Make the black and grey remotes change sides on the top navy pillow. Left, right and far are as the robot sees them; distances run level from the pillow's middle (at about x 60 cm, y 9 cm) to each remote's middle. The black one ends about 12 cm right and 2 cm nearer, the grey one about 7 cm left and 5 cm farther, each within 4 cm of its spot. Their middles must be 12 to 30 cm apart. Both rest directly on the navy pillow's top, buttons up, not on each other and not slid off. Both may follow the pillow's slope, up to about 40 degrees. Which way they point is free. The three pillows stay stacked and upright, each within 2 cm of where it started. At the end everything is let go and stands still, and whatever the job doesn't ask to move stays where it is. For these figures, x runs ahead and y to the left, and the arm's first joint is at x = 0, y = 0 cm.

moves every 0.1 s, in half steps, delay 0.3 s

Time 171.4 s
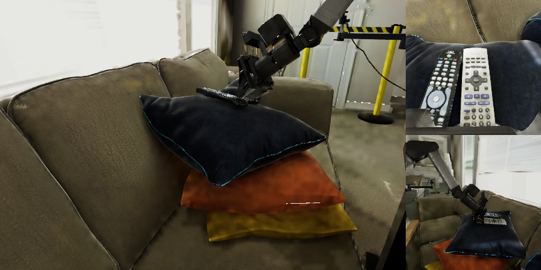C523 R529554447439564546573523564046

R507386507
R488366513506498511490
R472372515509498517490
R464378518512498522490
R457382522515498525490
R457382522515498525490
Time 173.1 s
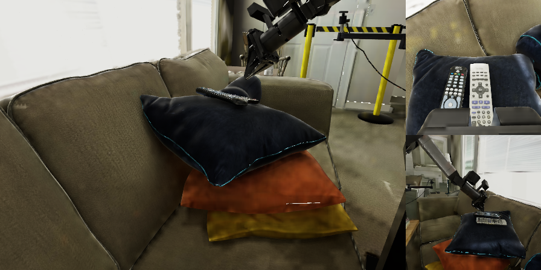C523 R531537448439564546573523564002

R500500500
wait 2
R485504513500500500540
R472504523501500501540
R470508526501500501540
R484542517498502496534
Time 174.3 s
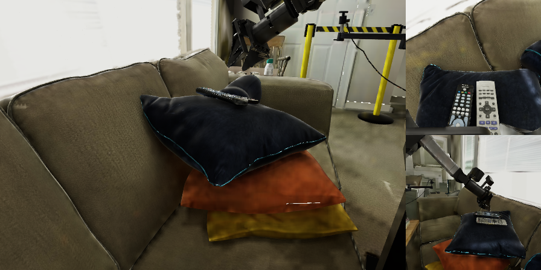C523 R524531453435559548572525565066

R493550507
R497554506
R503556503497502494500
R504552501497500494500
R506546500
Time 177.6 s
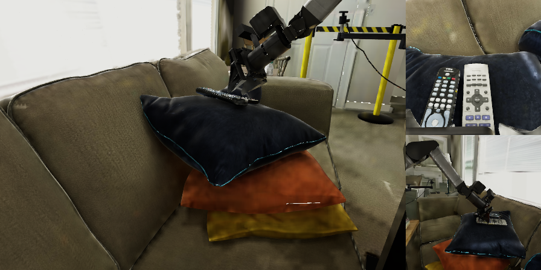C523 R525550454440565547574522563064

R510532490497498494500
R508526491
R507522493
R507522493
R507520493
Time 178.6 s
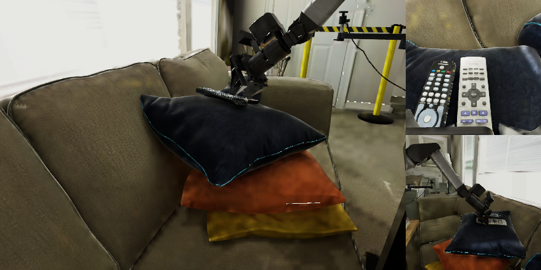C523 R526554453442567546574521563064

R505512494
R507512496
R507510496
R507510496
R507510496
R507510496
R507510496
R506510497
R506508497
R506508497
R506508497
R506508497
R506508497
R506508497
R506508497
R506506497
R506506497
R504506498
R504506498
R503504497
R503504497
R504504498
R504504498
R504504498
R501504499
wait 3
R501506496
R500510492499500499500
R501510493
R503510494
R501508496
R501510496
R501510496
R501508496
R501508496
R500508494
R500508494
R501508496
R500508494
R500508494
R500508494
R500508494499500499460
R500508494499500499460
R498506493497498500460
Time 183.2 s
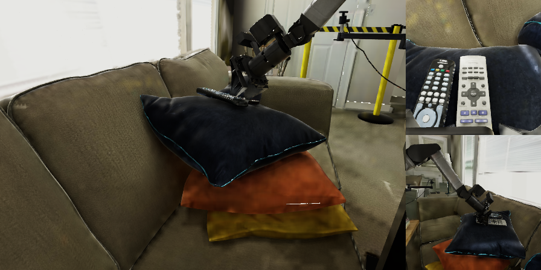C523 R526555453442567546574521563064

R497506492497498500460
R497506492497498500460
R497506492497498500460
R497506492
R497506492
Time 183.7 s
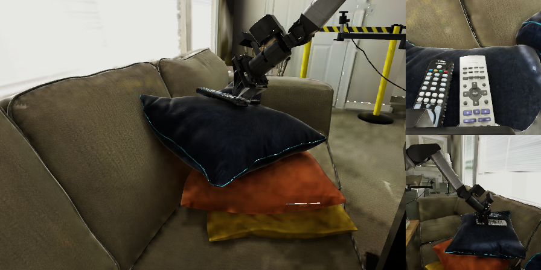C523 R527555453443567547575520563047

R497506492
R497506492
R497506492
R497506492
R498506493
R497506492
R497506492
R497506492
R497506492
R498506493
R498506493
R501486496
R504466498
R506438500
R506408503
R497390503
R483374509503496511490
R465372519509496520490
R455372524512496525490
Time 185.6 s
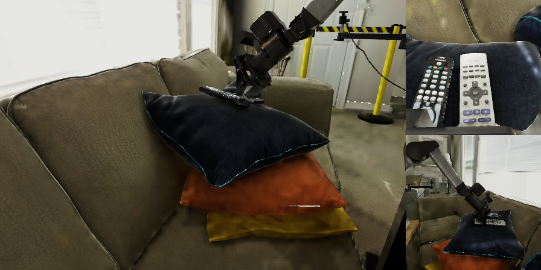C523 R531554451448573544577517562047

R451374528513496527490
R450374530513498527490
R450372530513498527490
R450372530515498528490
R449376531515498528490
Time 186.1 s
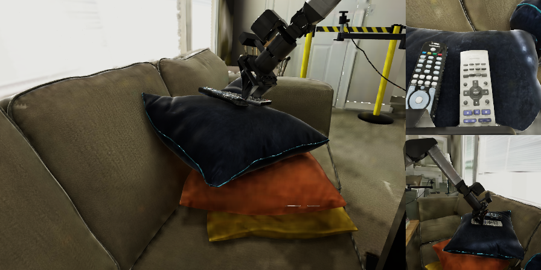C523 R534555449452577541577515562047

R451382531513498527490
R458398529513500524490
R468422525510500518490
R479452519507502510490
R492480509
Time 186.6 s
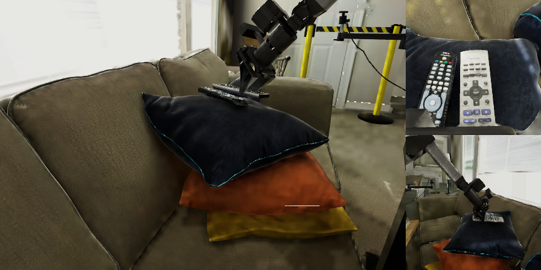C523 R531547450447574542575518563047

R500502503
R504508498
R504508498
R504508498
R504508498
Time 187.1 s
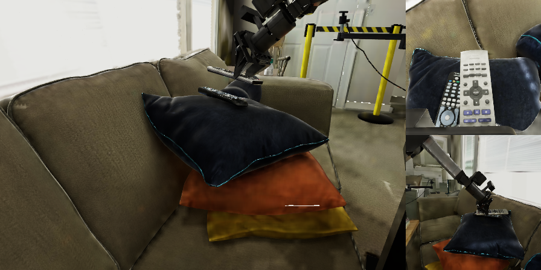C523 R527538452442568544574521564047

R504508498
R503506500
R503506500
R503506500
R501504501
R501504501
R490496485503502497490
R478488471505504494490
R460482452510508493490
R440476430511508494490
R442486431510506495490
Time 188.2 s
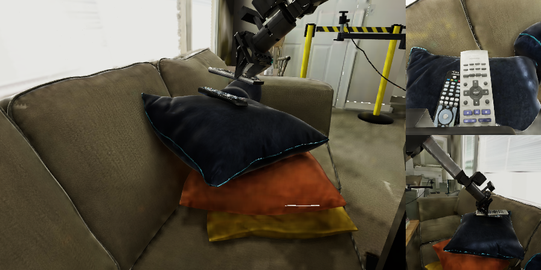C523 R528539453443569545575520563047

R447506434508510494490
R457532438508514488490
R470548450507514487490
R469556443507514487490
R461552433507512487490
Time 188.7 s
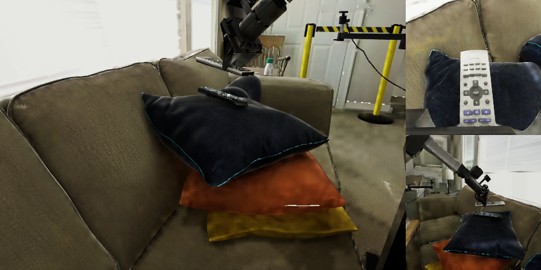C523 R517529441447567552577511563047

R462544442507512490490
R459552439508512491490
R462560442508512491490
R470564456507512493490
R488578469503508494490
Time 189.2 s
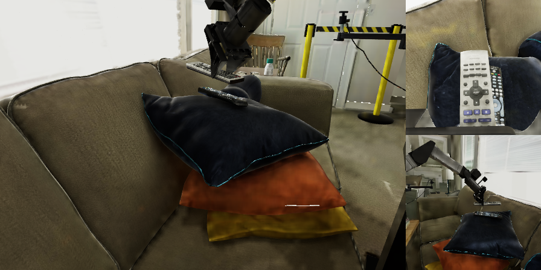C523 R510532430456568558580502560047

R500582486501506496490
R504580493501506496490
R505578494501504496490
R508574494500504494490
R510572493498502493490
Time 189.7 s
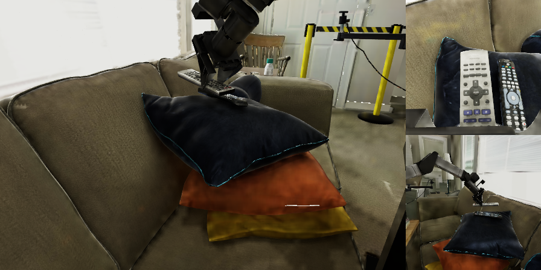C523 R504538423459567562582498557047

R513572493498502493490
R510574493498502493490
R513574493498502493490
R514578491498502493490
R514572491498502493490
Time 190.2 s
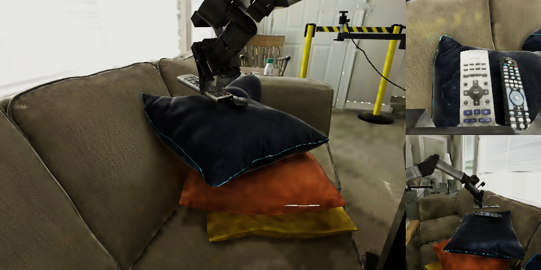C523 R504541424459566563583498556046

R517568491498502490490
R520568491498502490490
R520566491498502490490
R520562491498502490490
R518560490498502490490
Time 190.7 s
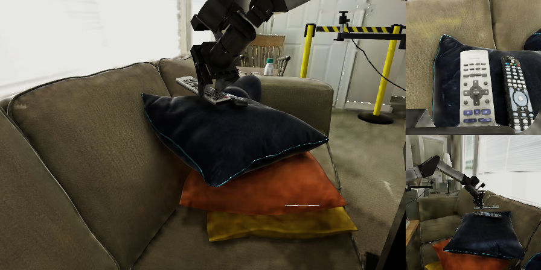C523 R503543424458565563583499556046

R518556492497502492490
R514540494498500493490
R506516497
R504508496
R503508497
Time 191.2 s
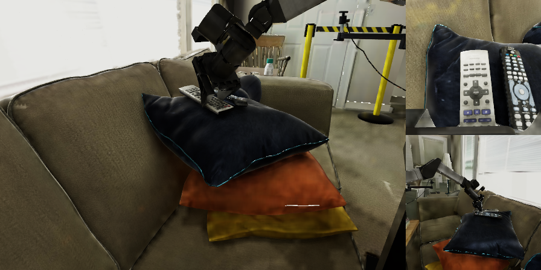C523 R505550424461567563583497555046

R503508497
R503508497
R503508497
R503508497
R503506497
R503506497
R503506497
R503506497
R503506497
R503506497
R503506497
R501506499
R503504500
R501504499
R501504499
R503504500
R503504500
R503504500
R501504499
R503504500
R501504499500500500515
R503504500500500500515
R503502500500500500514
R506502503
R503502503
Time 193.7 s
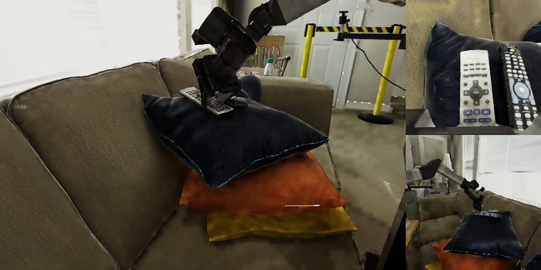C523 R505551424461567563583497555053

R501500501
R496476502499500504500
R489454503499500507500
R477410503499500516500
R465366505502500524500
R475354529497500533500
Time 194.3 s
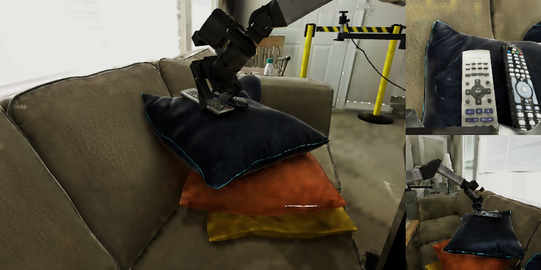C523 R505551423461567563583496555060

R471360531495502534500
R467364532499502533500
R467356552497504538500
R470366543498504537500
R475362550497504538500
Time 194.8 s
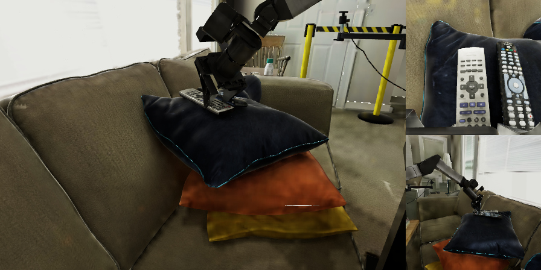C523 R508549423460569560583498556060

R467366543500504535500
R479378554495504534500
R486386564493504537500
R493392571490504537500
R493394571491506536500
